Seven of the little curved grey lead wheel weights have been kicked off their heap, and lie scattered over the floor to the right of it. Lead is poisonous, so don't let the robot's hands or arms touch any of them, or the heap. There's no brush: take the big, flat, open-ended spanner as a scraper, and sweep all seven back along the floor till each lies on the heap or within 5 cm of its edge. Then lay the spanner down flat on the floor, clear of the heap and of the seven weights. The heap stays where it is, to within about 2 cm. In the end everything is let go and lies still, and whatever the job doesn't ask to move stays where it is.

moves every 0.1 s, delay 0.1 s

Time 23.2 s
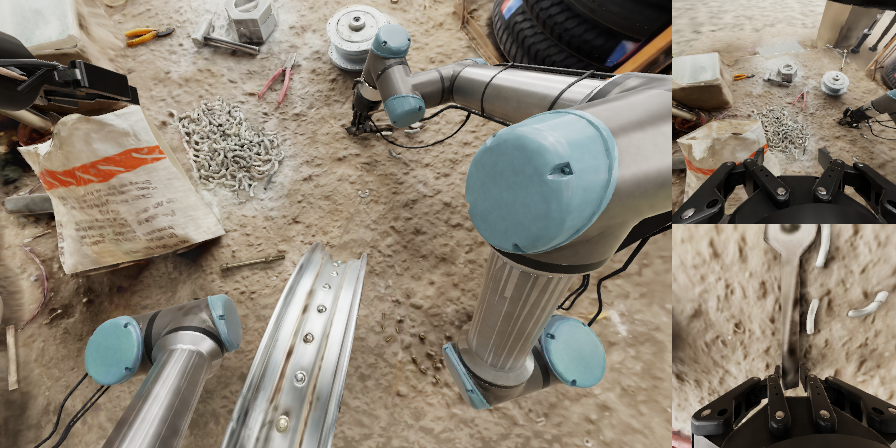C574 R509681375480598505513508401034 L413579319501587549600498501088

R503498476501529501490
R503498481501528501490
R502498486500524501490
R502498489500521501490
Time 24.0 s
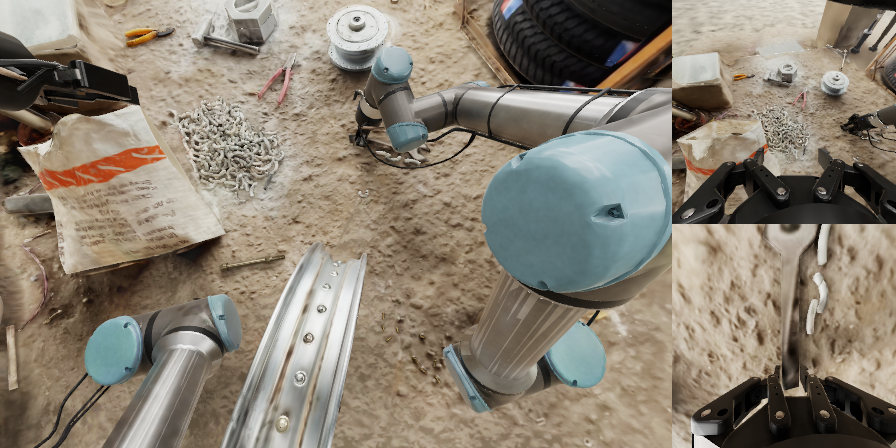C574 R510681368482598513477508403034 L413579319501587549600498501088

R500498499
R500498500
R500498500
R500498500
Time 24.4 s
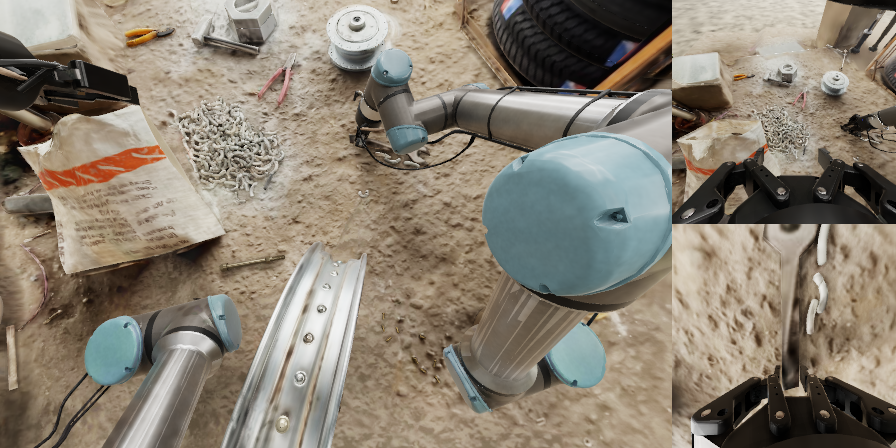C574 R510681367483598513474509404034 L413579319501587549600498501088

R500498500
R500498500
R500498500
R500498500
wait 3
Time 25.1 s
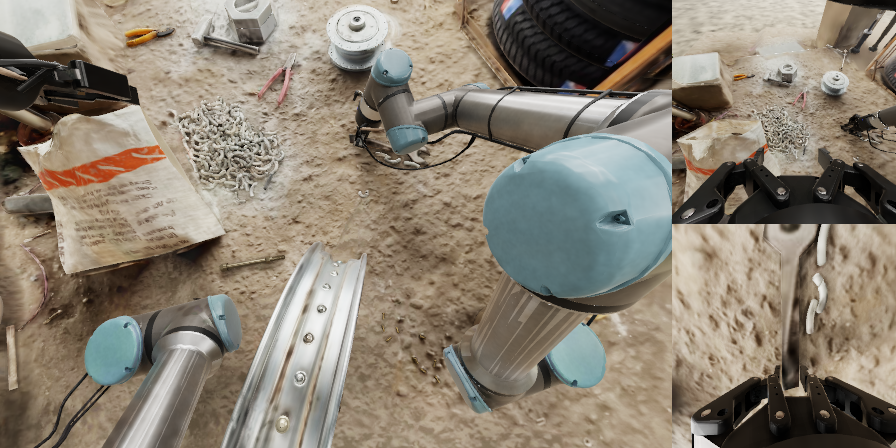C574 R510681367483598514474509404034 L413579319501587549600498501088

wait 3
R500500500500503501490
R501500499500505501490
R501500497500512501490
R502500496500518501490
R504500495500527501490
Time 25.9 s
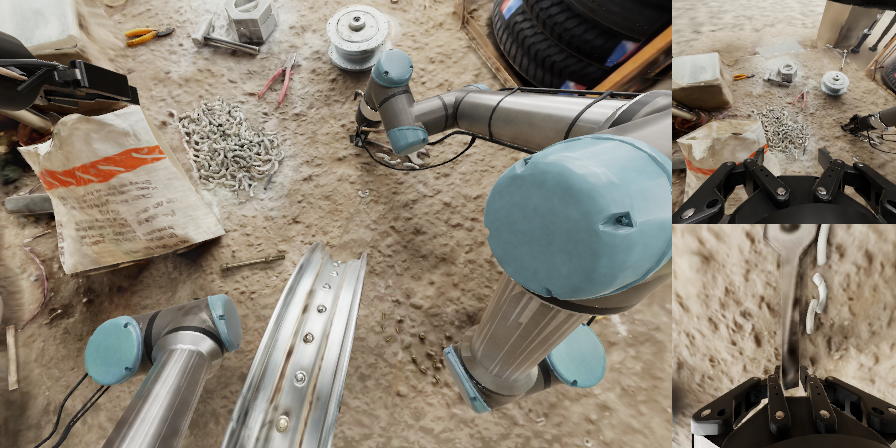C574 R511681367483597515468509406034 L413579319501587549600498501088

R506500494500534501490
R509500494501541501490
R511500494501546501490
R514500495501550501490
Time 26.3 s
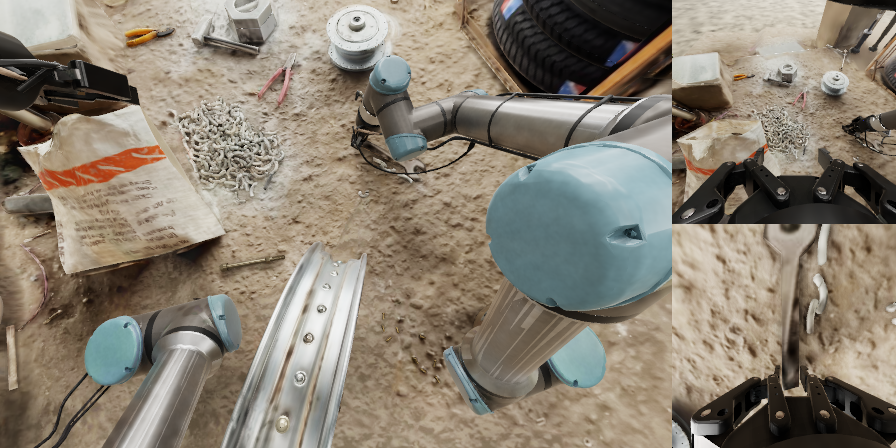C574 R512681366487597519442509419034 L413579319501587549600498501088

R517500495501553501490
R520500494501556501490
R521500494501558501490
R521500492501558500490
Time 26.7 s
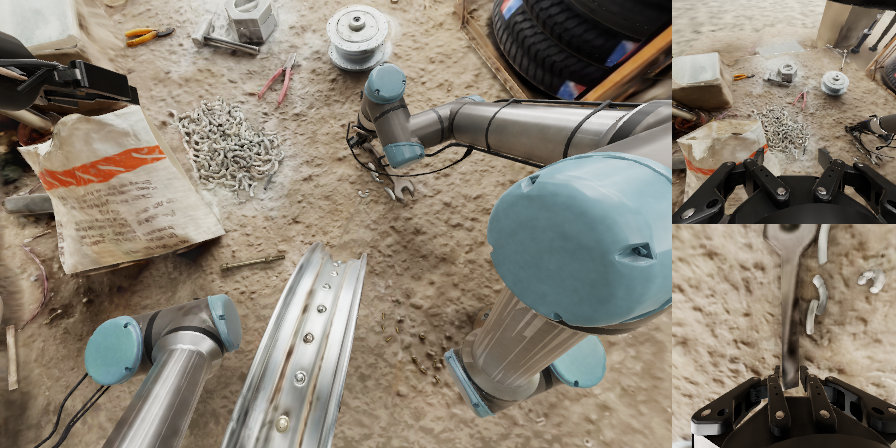C574 R516681365497597524413509452034 L413579319501587549600498501088

R520500491500558500490
R514500491500556500490
R509500491501554500490
R501499495501549500490
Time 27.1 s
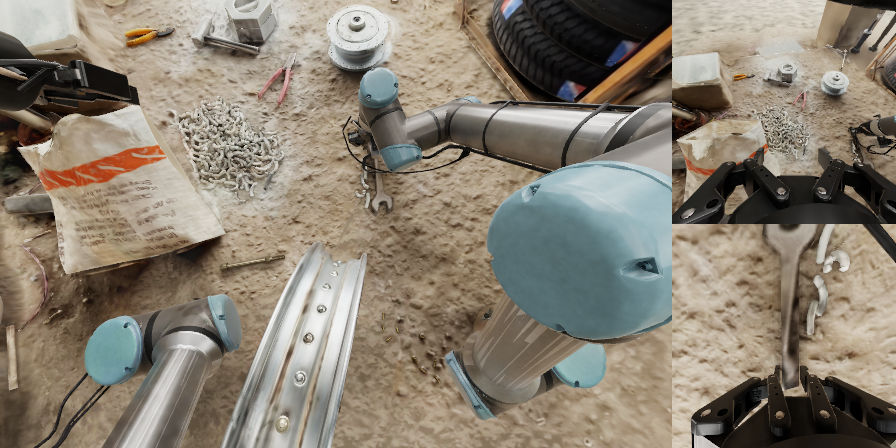C574 R521681363508597523400509498034 L413579319501587549600498501088

R494500497501545500490
R486502502501539500490
R479502507501534500490
R472503512500528500490
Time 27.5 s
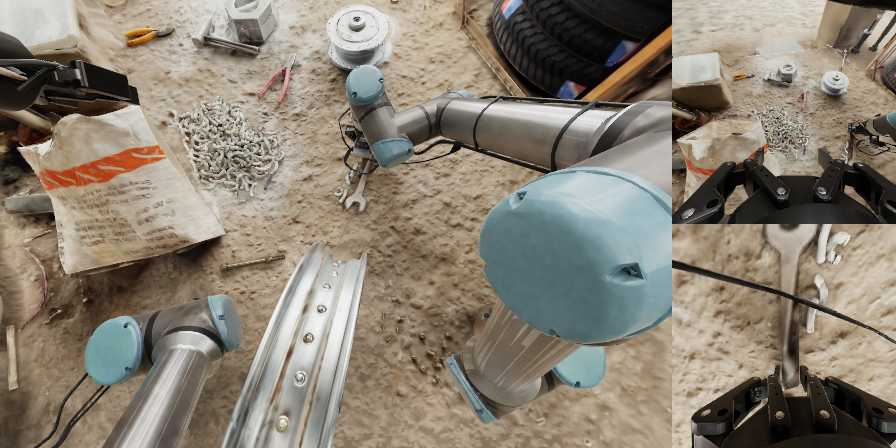C574 R519680362515597519406508534034 L413579319501587549600498501088

R467503517500523500490
R461504522499517500490
R458504526499513500490
R453505531499508500490
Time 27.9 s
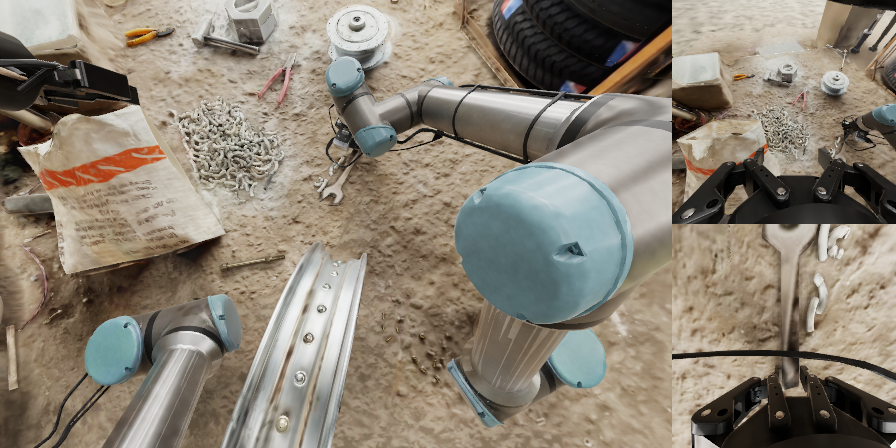C574 R511681367519597516414508550034 L413579319501587549600498501088

R450505534498504500490
R445505538499498500490
R442505541499494500490
R438504542499488500490
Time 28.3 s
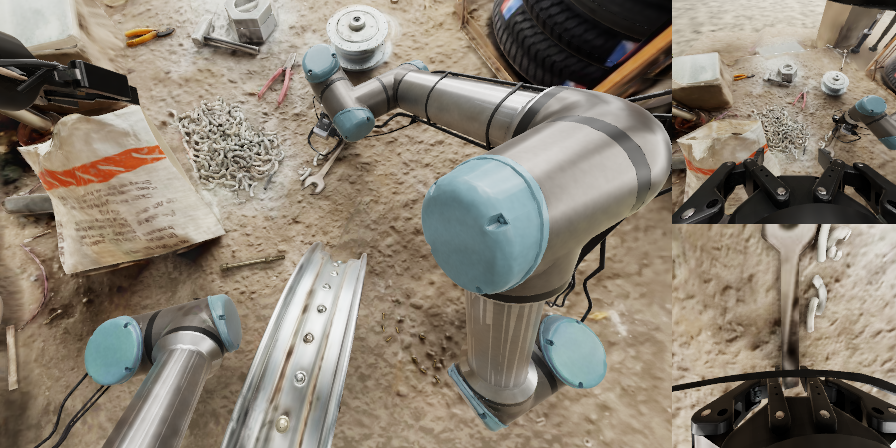C574 R499682375519597515415509552034 L413579319501587549600498501088

R437503543499484500490
R436502541500480500490
R437501540500476500490
R438500536501473500490
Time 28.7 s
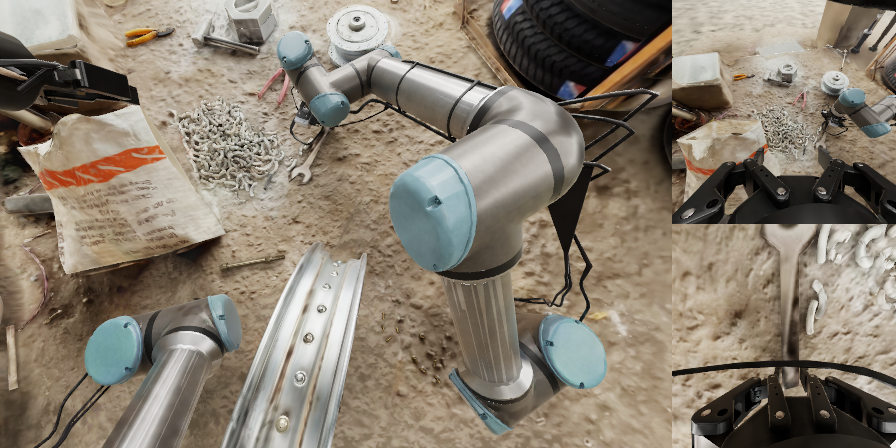C574 R484682385517597517409509540034 L413579319501587549600498501088

R438499534502471499490
R443499528502471499490
R448500524502472499490
R459501518501477500490
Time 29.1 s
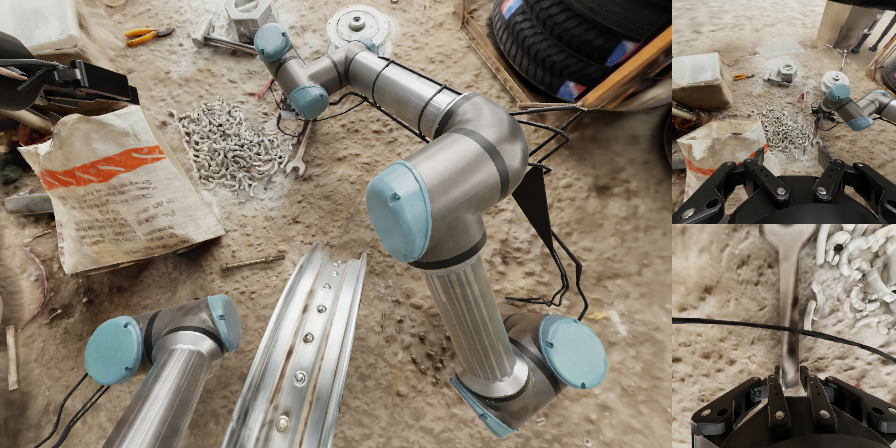C574 R469681393512597523402508517034 L413579319501587549600498501088

R468502513500481500490
R479502508500488500490
R487502504500492500490
R493502502500496500490
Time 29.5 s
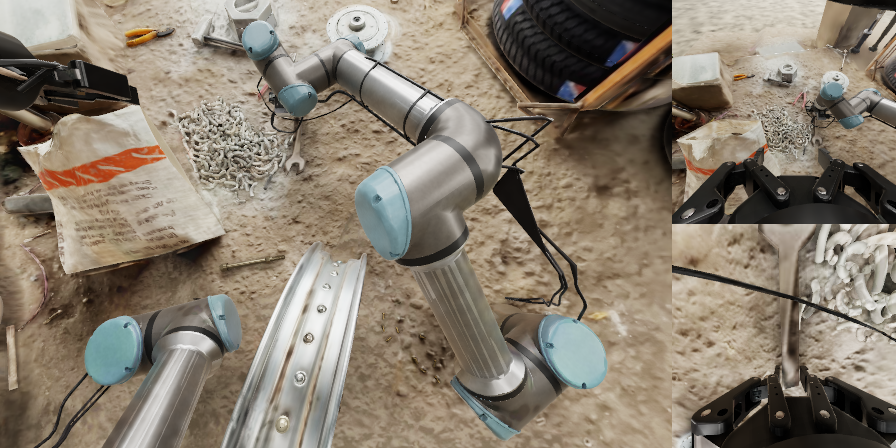C574 R462681396509597525400508503034 L413579319501587549600498501088

R496502500
R498502500
R499502500
R499502500
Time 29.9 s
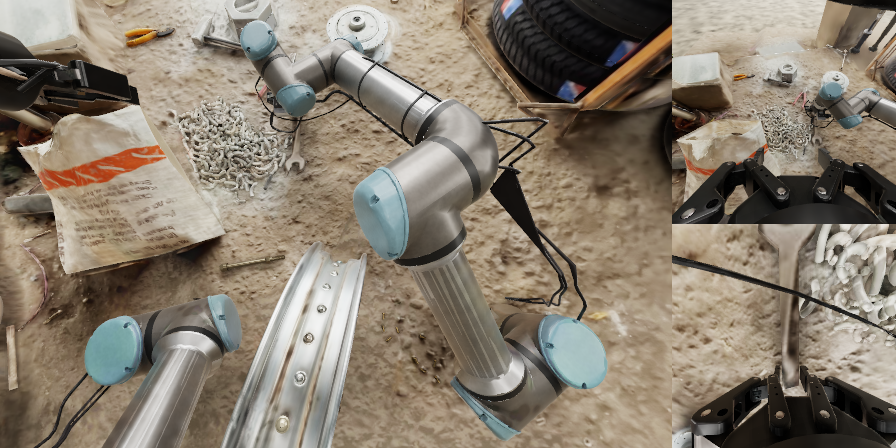C574 R461681396508597525400508501034 L413579319501587549600498501088

R499502500
R500502500
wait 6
R501497500
R502493500
R510486501
R517479502
R528479506501499500490
R537483508501498500490
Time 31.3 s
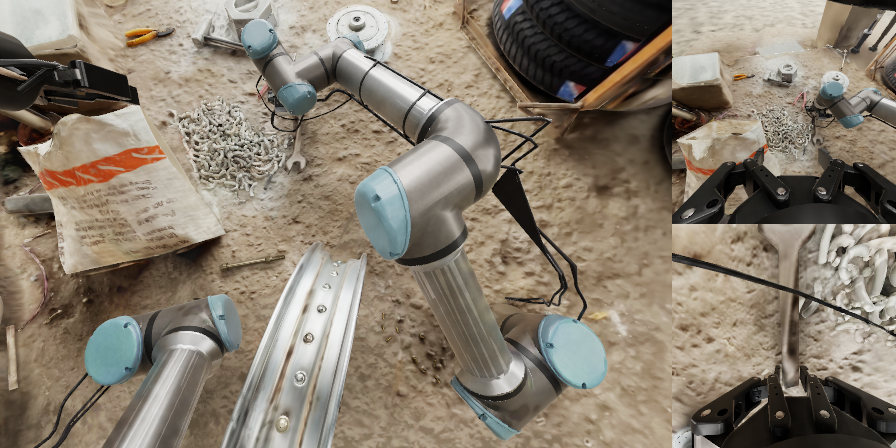C574 R464679396509597524400509501034 L413579319501587549600498501088

R537494508
R534504508502498500490
R525510506
R517514505
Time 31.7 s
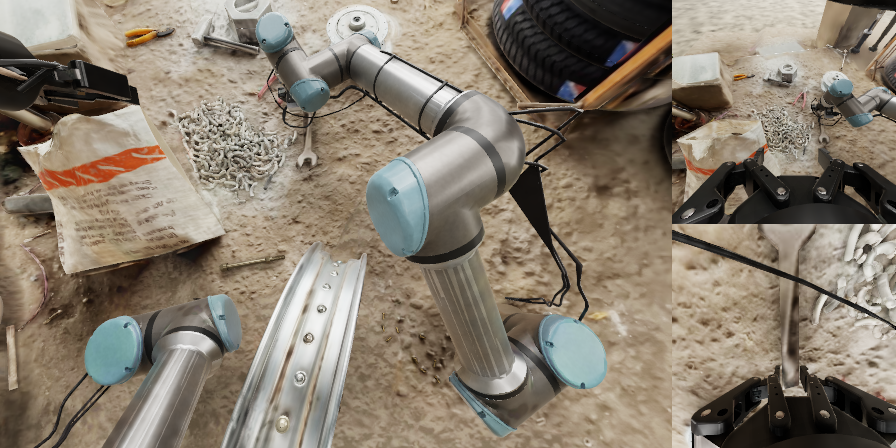C574 R472679398508596525400509500034 L413579319501587549600498501088

R511513503
R506511502
R504507502
R502505501
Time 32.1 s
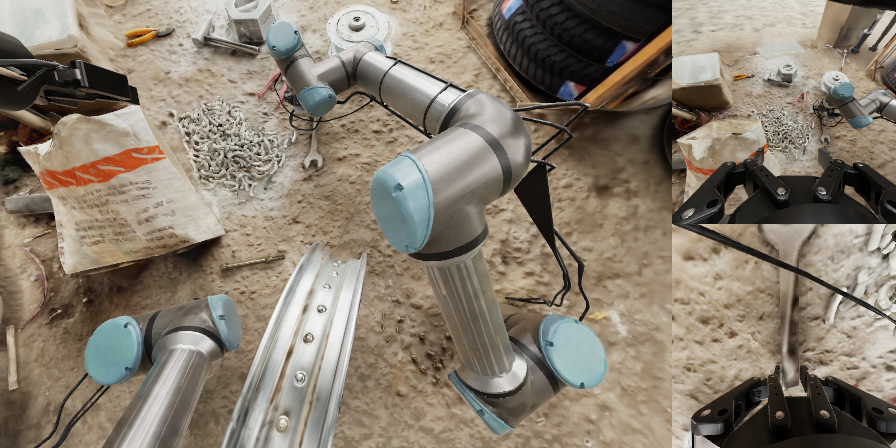C574 R474682399508596526400509499034 L413579319501587549600498501088

R502503501
hold
hold
hold
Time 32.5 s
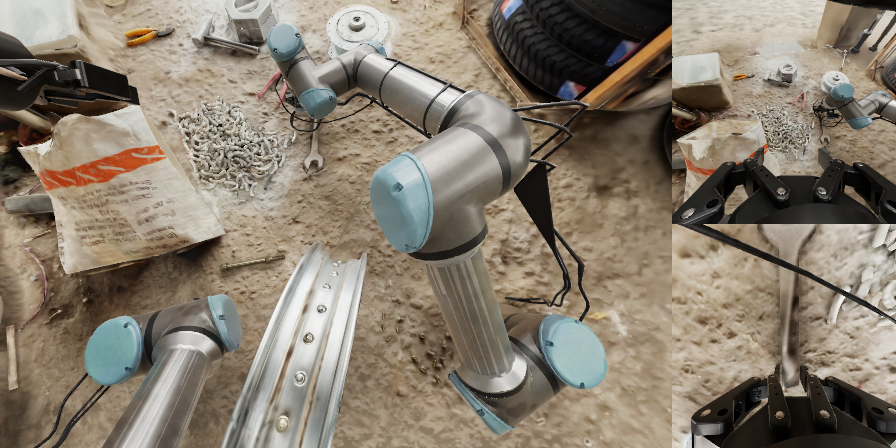C574 R475683399508596526400509499034 L413579319501587549600498501088

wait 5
R496499500
R492498500
R486498500500499500490
R480498500
R476498500
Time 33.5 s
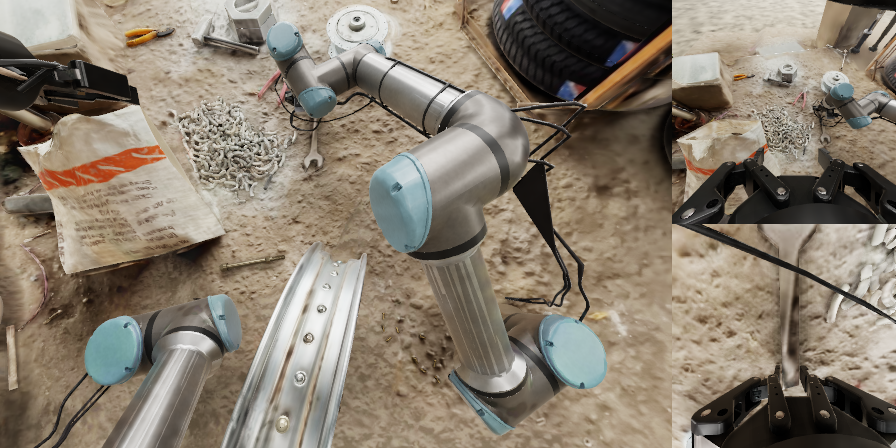C574 R473683399508596526400509499034 L413579319501587549600498501088

R474498500501498500490
R473499500
R473499500
R473500500501498501490
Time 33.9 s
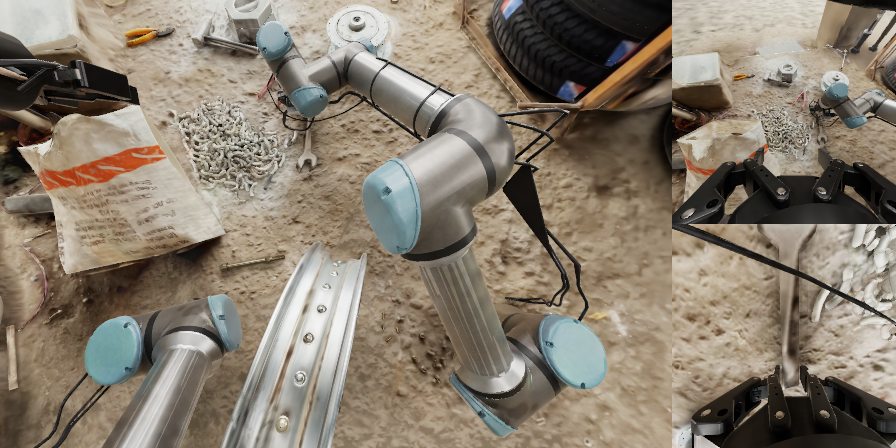C574 R467682400508596527400509498034 L413579319501587549600498501088

R474500500
R477501499
R481501499500498501490
R486501499
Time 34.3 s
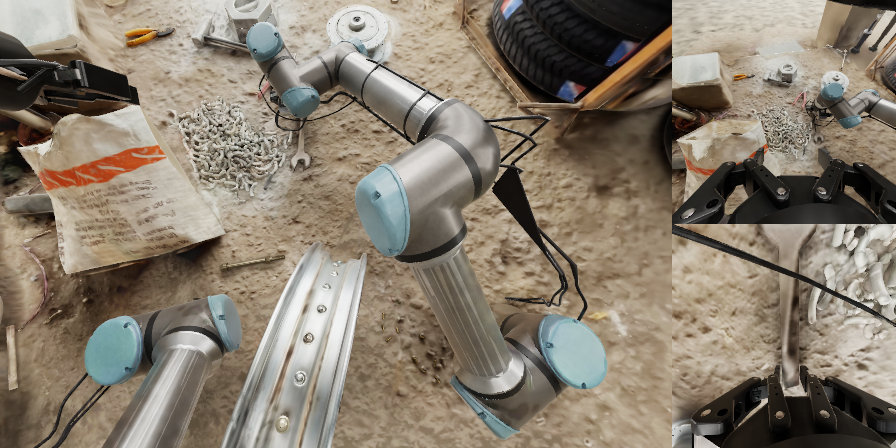C574 R462682400507596528400508497034 L413579319501587549600498501088

R491501499
R494501499
R496501499
R497501499
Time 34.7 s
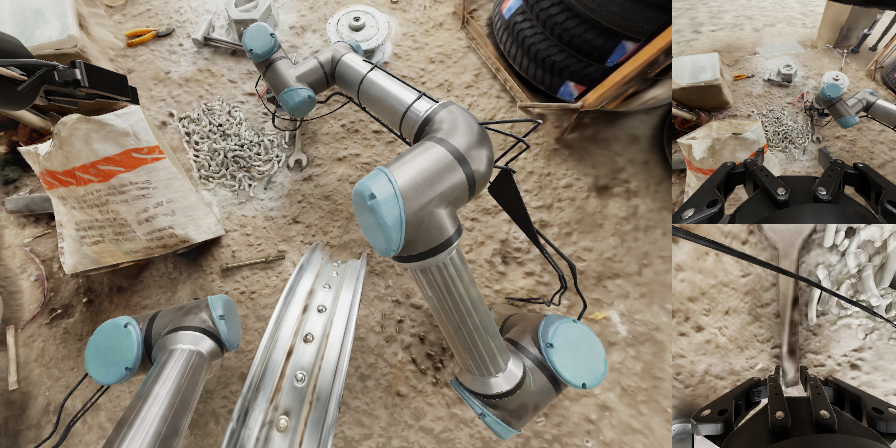C574 R460682400506596528400508496034 L413579319501587549600498501088

R498501499
R498501499
R498500499
R499500499
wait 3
R503498499
R508496499
R521493498
R532487499
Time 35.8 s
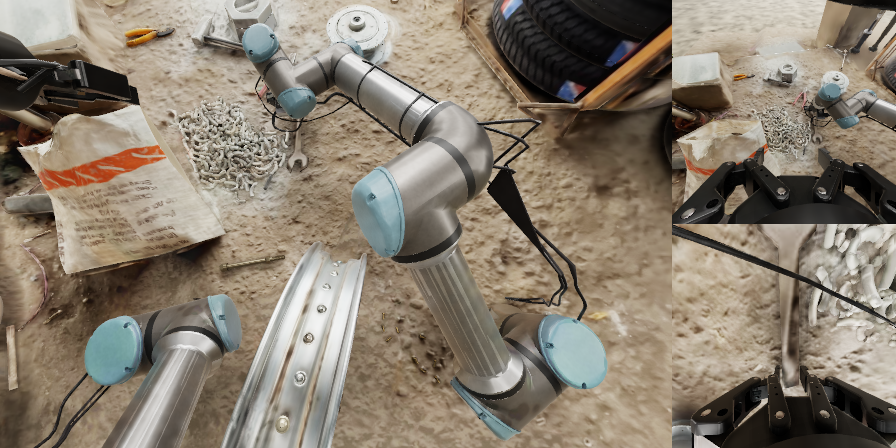C574 R461683399506596527400508495034 L413579319501587549600498501088

R545488496499500502490
R554490493
R556493491498500503490
R555495490498500502490
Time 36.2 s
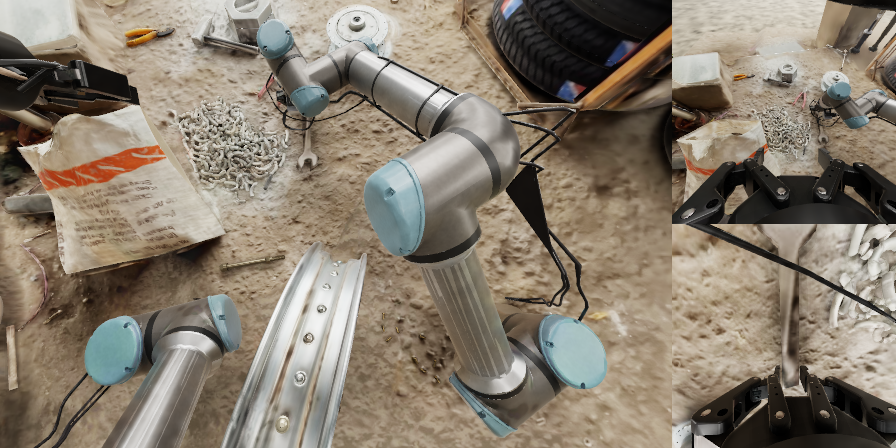C574 R471680398505596527400507495034 L413579319501587549600498501088

R550497490
R545497491
R539499492
R534500493
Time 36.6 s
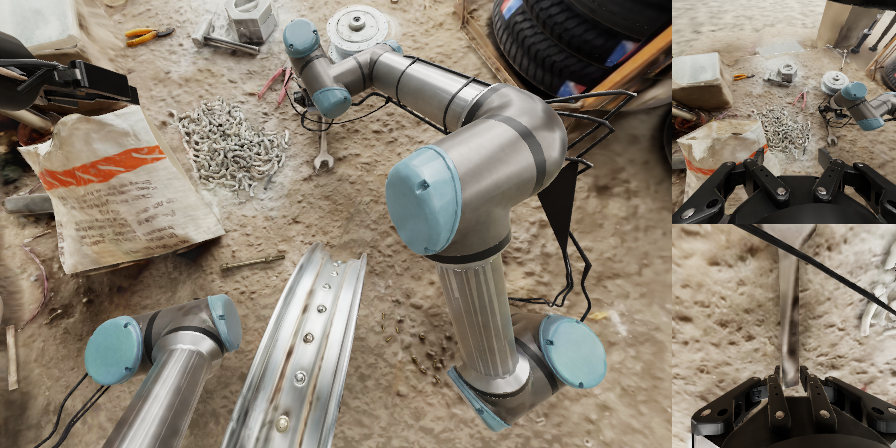C574 R483680396504597525400506495034 L413579319501587549600498501088

R527504495
R521507496
R514509498
R509510499
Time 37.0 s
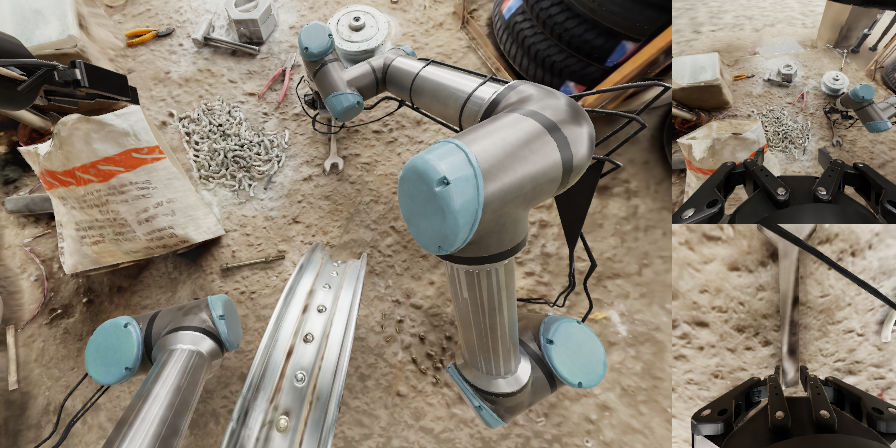C574 R489682394504597525400506495034 L413579319501587549600498501088

R505507500
R503504500
R502502500
R502502500
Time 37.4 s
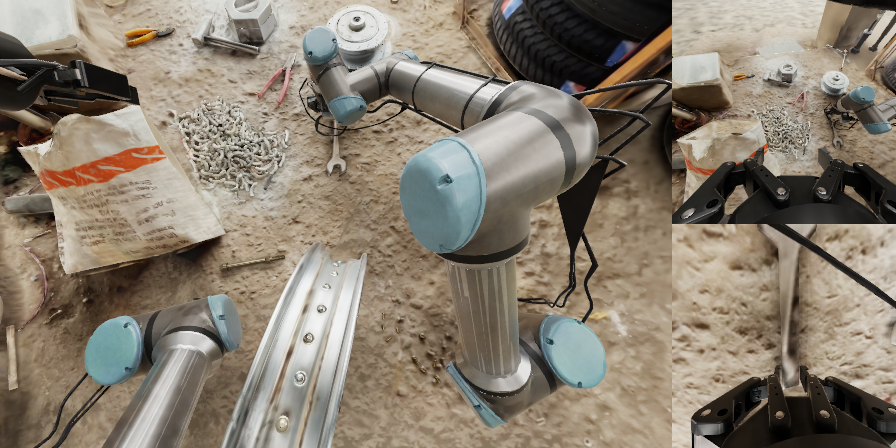C574 R490683394504597525400505495034 L413579319501587549600498501088

hold
hold
R501500501500500501521
R501500501500500501521
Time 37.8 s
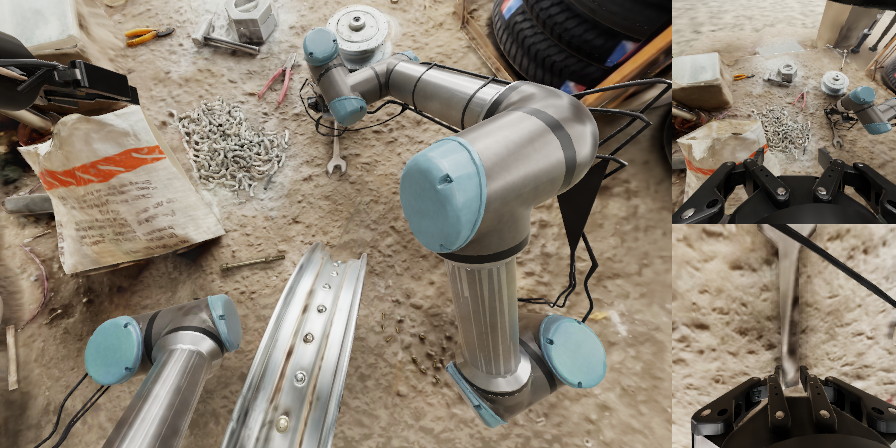C574 R490683394504597525400505495034 L413579319501587549600498501088

R501499501500500501531
R501499500500500500531
R501493500500500500534
R501487500500500500519
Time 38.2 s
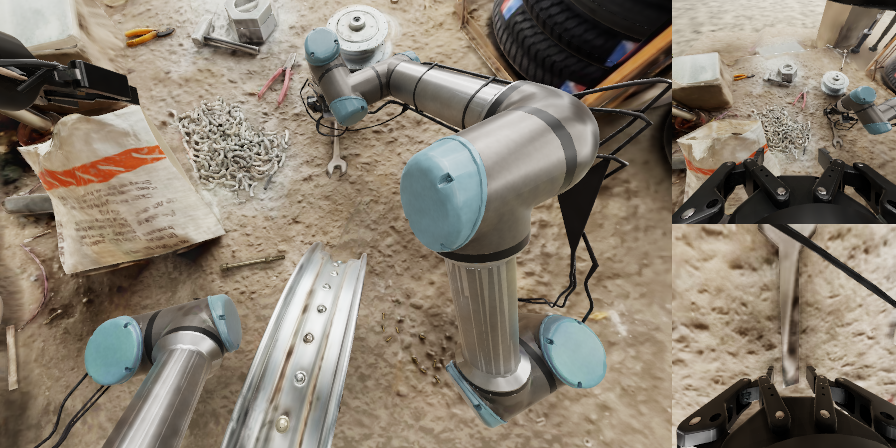C574 R490684394503597525400505495064 L413579319501587549600498501088

R503471499500500500521
R505456498500500500520
R512436495500500500514
R519421491500500500514
